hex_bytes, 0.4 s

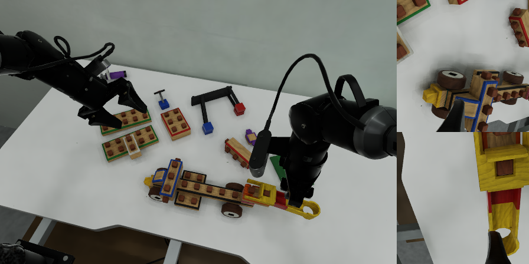R 192 471 196, 9 99 -7, 39 3 92, 41. L -158 435 351, 61 79 3, 79 -61 5, 78. Camera 643, 0 82 57, 100 0 0

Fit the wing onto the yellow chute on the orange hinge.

7A08437768C290F9E095984392798B843802A1E349
